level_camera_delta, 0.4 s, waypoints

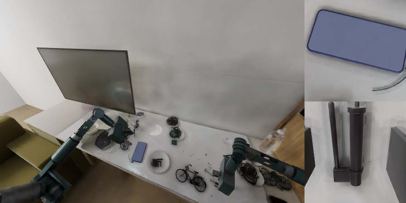R 380 716 239, 5 100 -3, 55 0 83, 39. L -154 596 458, 57 82 1, 2 0 -100, 80. Base. Camera 748, -1 54 84, 100 1 0

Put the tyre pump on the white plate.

R500516496499500500501 L500500500500500500500 B500500500
